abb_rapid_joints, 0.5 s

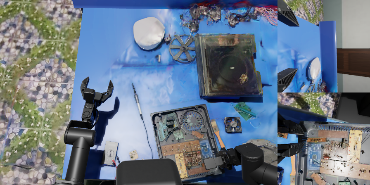R joints -87 -90 139 -130 13 31 41, 212 -366 74, 0 0 -100, 96 27 0, 26. L joints -2 12 -6 -90 9 11 -3, 595 226 170, 96 -13 -24, -14 -99 -2, 108. Camera 72 9 1351, 35 2 -94, 2 -100 -1
T_ROB_R: MoveAbsJ [-87.4,-89.5,139.4,-130.0,13.1,30.9,41.4], vmax, fine, tool0;
T_ROB_R: g_MoveTo 25.7;
T_ROB_L: MoveAbsJ [-2.2,12.0,-6.2,-90.3,9.1,11.2,-2.5], vmax, fine, tool0;
T_ROB_L: g_MoveTo 108.0;

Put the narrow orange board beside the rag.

T_ROB_R: MoveAbsJ [-86.8,-86.8,140.0,-132.3,13.8,33.6,41.4], vmax, fine, tool0;
T_ROB_R: g_MoveTo 26.1;
